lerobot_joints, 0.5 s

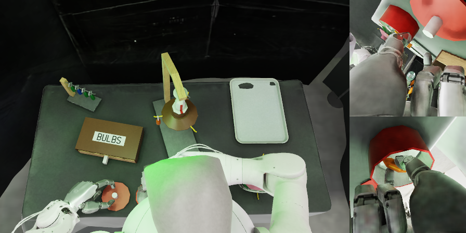R joints 64 -23 -7 100 -131 21 11, 226 115 42, -17 6 -98, -32 -95 0, 11, tips -42 -86 194, -43 -106 195, -26 -78 97, -6 -80 91, 13 -86 81. L joints -53 -61 99 108 -101 -14 29, 218 265 62, 2 -70 -71, 100 3 1, 40, tips -48 73 196, -47 121 197, -25 79 97, -4 81 92, 15 86 82. Camera 48 38 1169, 40 -2 -92, -3 -100 0
{"right_j1.pos": 63.6, "right_j2.pos": -22.5, "right_j3.pos": -7.5, "right_j4.pos": 100.0, "right_j5.pos": -131.3, "right_j6.pos": 21.2, "right_j7.pos": 10.5, "right_grip.pos": 12, "right_thumb_x.pos": -42.2, "right_thumb_y.pos": -85.6, "right_thumb_z.pos": 193.7, "right_index_x.pos": -43.2, "right_index_y.pos": -106.2, "right_index_z.pos": 195.2, "right_middle_x.pos": -25.6, "right_middle_y.pos": -77.5, "right_middle_z.pos": 96.6, "right_ring_x.pos": -5.6, "right_ring_y.pos": -80.4, "right_ring_z.pos": 90.6, "right_little_x.pos": 13.0, "right_little_y.pos": -86.5, "right_little_z.pos": 80.5, "left_j1.pos": -52.5, "left_j2.pos": -61.1, "left_j3.pos": 99.2, "left_j4.pos": 108.2, "left_j5.pos": -101.1, "left_j6.pos": -14.2, "left_j7.pos": 29.1, "left_grip.pos": 41, "left_thumb_x.pos": -47.7, "left_thumb_y.pos": 73.0, "left_thumb_z.pos": 196.2, "left_index_x.pos": -47.3, "left_index_y.pos": 121.5, "left_index_z.pos": 196.6, "left_middle_x.pos": -24.8, "left_middle_y.pos": 78.5, "left_middle_z.pos": 97.3, "left_ring_x.pos": -3.9, "left_ring_y.pos": 80.8, "left_ring_z.pos": 92.5, "left_little_x.pos": 14.7, "left_little_y.pos": 85.7, "left_little_z.pos": 81.9}

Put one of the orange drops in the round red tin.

{"right_j1.pos": 63.6, "right_j2.pos": -22.4, "right_j3.pos": -7.5, "right_j4.pos": 100.0, "right_j5.pos": -131.3, "right_j6.pos": 21.2, "right_j7.pos": 10.5, "right_grip.pos": 27, "right_thumb_x.pos": -45.9, "right_thumb_y.pos": -79.0, "right_thumb_z.pos": 196.8, "right_index_x.pos": -43.8, "right_index_y.pos": -108.0, "right_index_z.pos": 195.9, "right_middle_x.pos": -25.6, "right_middle_y.pos": -77.5, "right_middle_z.pos": 96.7, "right_ring_x.pos": -5.6, "right_ring_y.pos": -80.4, "right_ring_z.pos": 90.6, "right_little_x.pos": 13.0, "right_little_y.pos": -86.5, "right_little_z.pos": 80.5, "left_j1.pos": -52.5, "left_j2.pos": -61.1, "left_j3.pos": 99.2, "left_j4.pos": 108.2, "left_j5.pos": -101.1, "left_j6.pos": -14.2, "left_j7.pos": 29.1, "left_grip.pos": 43, "left_thumb_x.pos": -47.6, "left_thumb_y.pos": 73.3, "left_thumb_z.pos": 196.2, "left_index_x.pos": -47.1, "left_index_y.pos": 121.0, "left_index_z.pos": 196.5, "left_middle_x.pos": -24.8, "left_middle_y.pos": 78.5, "left_middle_z.pos": 97.3, "left_ring_x.pos": -3.9, "left_ring_y.pos": 80.8, "left_ring_z.pos": 92.5, "left_little_x.pos": 14.7, "left_little_y.pos": 85.7, "left_little_z.pos": 81.8}
